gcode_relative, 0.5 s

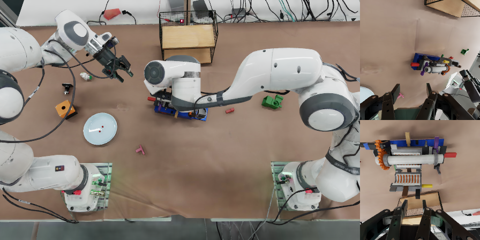R 444 73 238, 48 -11 -87, 24 97 1, 35. L 461 306 217, -36 -54 -76, 14 -84 53, 60. Camera -57 34 1055, 33 2 -94, -1 -100 -2

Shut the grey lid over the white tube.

T1 G91 G1 X0.8 Y0.0 Z-2.1 A-0.1 B-0.1 C0.1 S34.6
T2 G91 G1 X-1.4 Y13.4 Z-0.8 A-5.3 B-2.7 C-4.0 S59.6
